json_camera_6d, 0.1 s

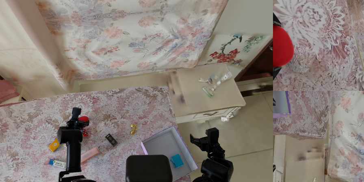R 361 248 1147, -23 -39 89, 97 -19 16, 94. L -379 213 1386, 14 -11 98, 97 23 -11, 67. Camera 1359, 1 -47 -88
{"right": {"position": [0.361, 0.248, 1.147], "rotation": [-0.108, -0.901, -0.420, 0.968, -0.192, 0.164], "gripper": 0.094}, "left": {"position": [-0.379, 0.213, 1.386], "rotation": [0.215, -0.967, -0.139, 0.967, 0.231, -0.111], "gripper": 0.067}}

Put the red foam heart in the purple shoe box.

{"right": {"position": [0.361, 0.248, 1.147], "rotation": [-0.108, -0.901, -0.420, 0.967, -0.192, 0.165], "gripper": 0.094}, "left": {"position": [-0.371, 0.194, 1.355], "rotation": [0.320, -0.936, -0.147, 0.929, 0.340, -0.144], "gripper": 0.052}}
